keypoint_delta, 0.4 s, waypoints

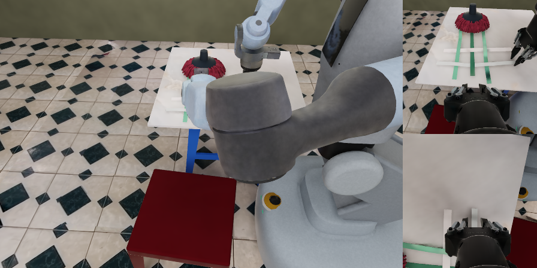R 168 675 841, 1 100 0, 9 0 -100, 34. L 3 631 724, 1 79 61, 100 0 -1, 32. Camera 692, 0 70 72, 100 0 0

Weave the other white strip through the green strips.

R500447500500501503500501494 L500500500504500500495500500
